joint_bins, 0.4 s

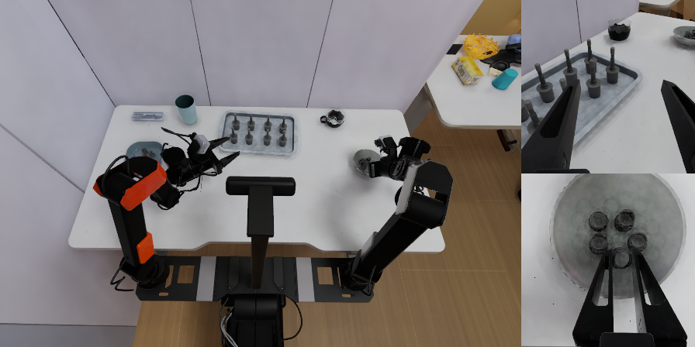R joints -25 97 -45 1 22 -30, 346 -416 49, 62 10 -78, 21 -98 4, 15. L joints -28 106 -21 -89 -29 0, 336 73 162, 57 -82 -2, -82 -57 0, 61. Camera -163 -8 873, 49 -1 -87, 1 -100 2

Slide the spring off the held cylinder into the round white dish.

127 129 128 128 128 127 80 128 128 128 128 128 128 168
